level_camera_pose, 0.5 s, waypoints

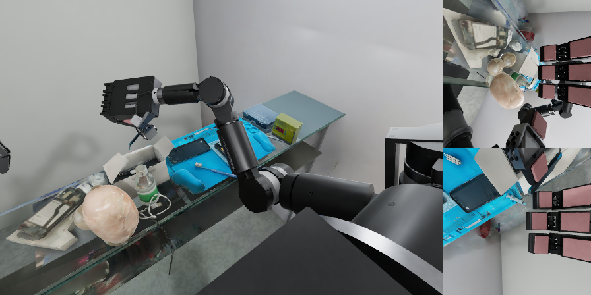R -268 414 572, -46 83 -30, -56 -2 83, 15, tips -21 94 158, -33 112 142, -40 125 112, -37 145 88. L -457 313 279, 98 -19 -3, -8 -26 -96, 40, tips -21 -99 156, -32 -139 155, -37 -159 131, -36 -177 103. Base. Head -36 41. Camera 595, 0 66 75, 100 0 0
R433603393454583470444498583015t500500500i500500500m500500500r500500500 L386578320598481497492474404040t500500500i500500500m500500500r500500500 B500500500 E500500

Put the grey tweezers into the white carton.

R429608387468588466431502572014 L386578320598481497492474404039t501500500m500499500
